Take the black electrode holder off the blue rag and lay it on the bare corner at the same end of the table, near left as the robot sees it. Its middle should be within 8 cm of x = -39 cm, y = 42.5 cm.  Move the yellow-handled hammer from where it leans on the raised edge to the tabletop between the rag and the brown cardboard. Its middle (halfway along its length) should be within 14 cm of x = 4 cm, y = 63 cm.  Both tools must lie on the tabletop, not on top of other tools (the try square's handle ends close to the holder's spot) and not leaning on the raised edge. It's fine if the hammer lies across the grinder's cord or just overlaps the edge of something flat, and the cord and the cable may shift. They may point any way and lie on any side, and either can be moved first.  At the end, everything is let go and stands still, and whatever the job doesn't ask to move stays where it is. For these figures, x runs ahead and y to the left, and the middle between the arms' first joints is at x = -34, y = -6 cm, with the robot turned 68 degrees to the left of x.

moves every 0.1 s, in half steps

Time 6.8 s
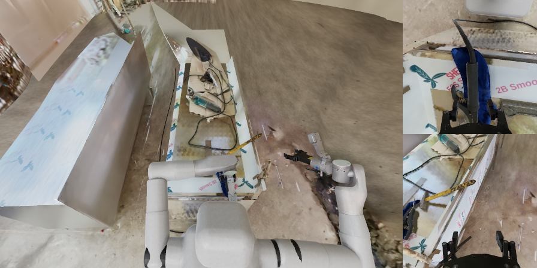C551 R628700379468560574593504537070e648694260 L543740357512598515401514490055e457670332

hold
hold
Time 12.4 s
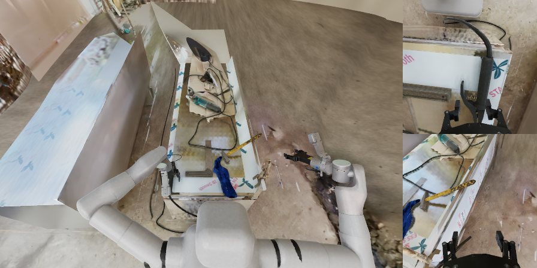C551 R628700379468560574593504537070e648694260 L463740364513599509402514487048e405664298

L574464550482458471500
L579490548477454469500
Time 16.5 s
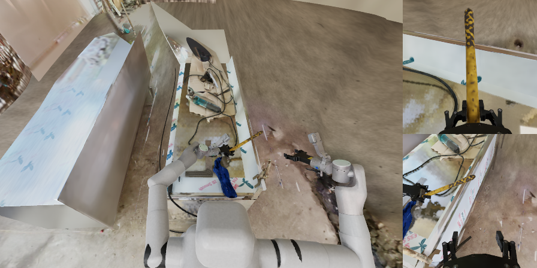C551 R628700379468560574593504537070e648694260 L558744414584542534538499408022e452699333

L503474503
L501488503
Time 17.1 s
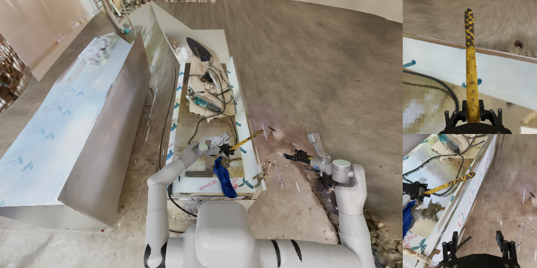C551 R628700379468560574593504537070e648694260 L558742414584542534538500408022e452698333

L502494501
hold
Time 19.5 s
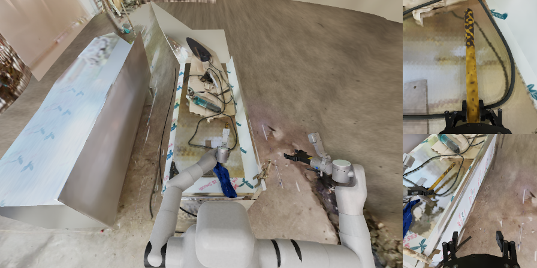C551 R628700379468560574593504537070e648694260 L544757427516571569598496481022e473706332

hold
L500502500500500500527
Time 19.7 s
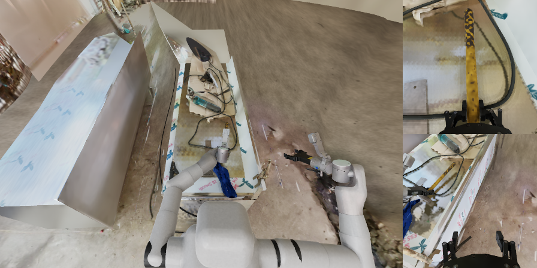C551 R628700379468560574593504537070e648694260 L544757427516571569598497481024e473706332

L500500500500500500527
L498478493498500499522
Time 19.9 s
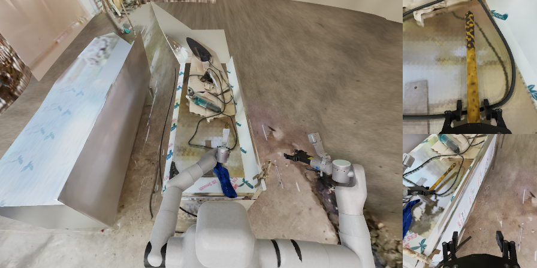C551 R628700379468560574593504537070e648694260 L544756427516571569598497481044e472705332

L498454487498500499506
L496420475
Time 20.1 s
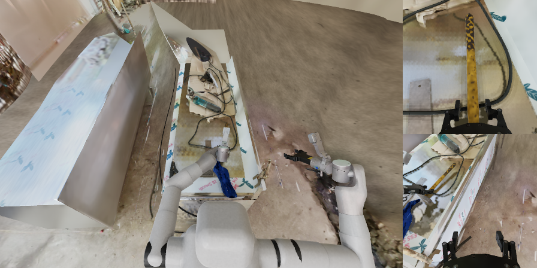C551 R628700379468560574593504537070e648694260 L543751425515571568598497481047e470704332

L494404462
L495408460
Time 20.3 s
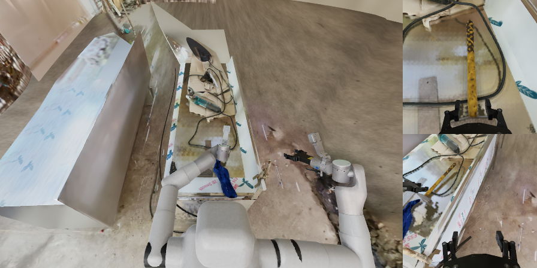C551 R628700379468560574593504537070e648694260 L543742420515571568598497482047e467702333

L494422462
L497458478
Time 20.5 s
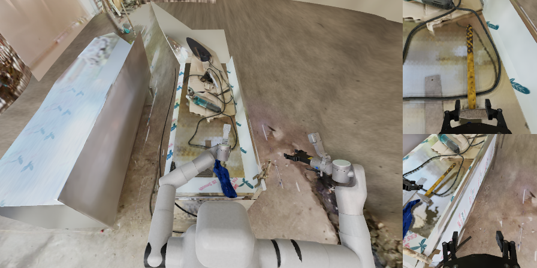C551 R628700379468560574593504537070e648694260 L542735417516571569598497481047e464701334

L501484496
hold
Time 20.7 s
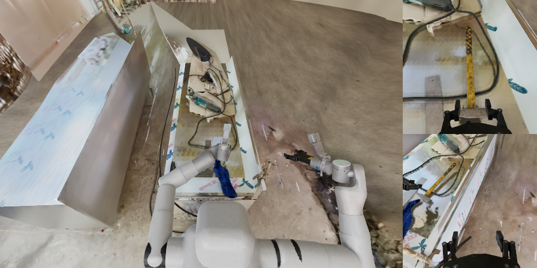C551 R628700379468560574593504537070e648694260 L542734417516571569598497481047e464700334

hold
hold
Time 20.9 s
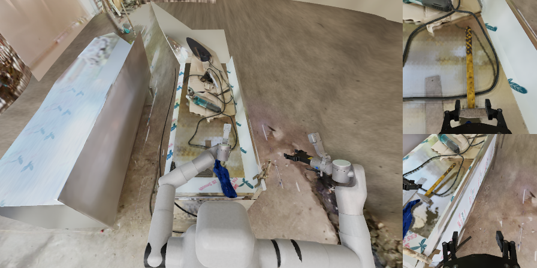C551 R628700379468560574593504537070e648694260 L542734417516571569598497481047e464700334

hold
hold
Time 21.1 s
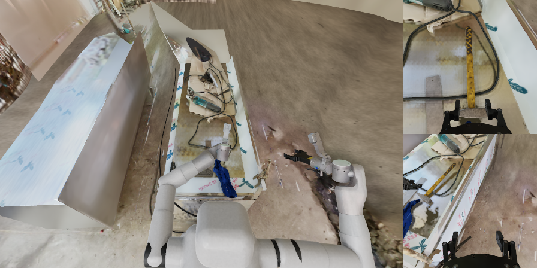C551 R628700379468560574593504537070e648694260 L542734417516571569598497481047e464700334

hold
hold
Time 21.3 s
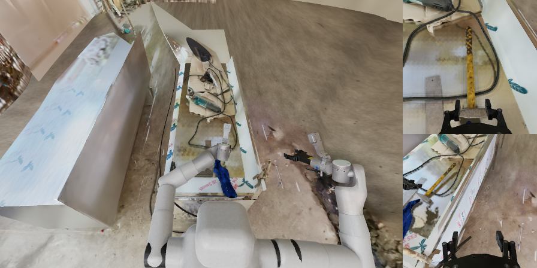C551 R628700379468560574593504537070e648694260 L542734417516571569598496481047e464700334

hold
hold
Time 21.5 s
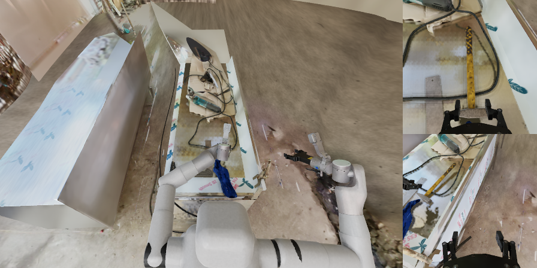C551 R628700379468560574593504537070e648694260 L542734417516571569598496481047e464700334

hold
hold
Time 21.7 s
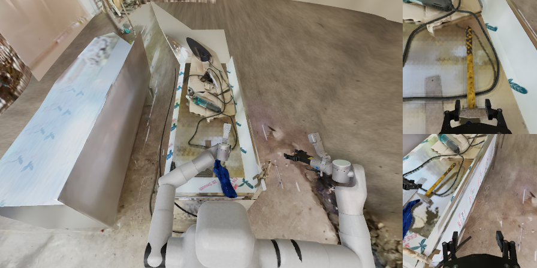C551 R628700379468560574593504537070e648694260 L542734417516571569598496481047e464700334

done
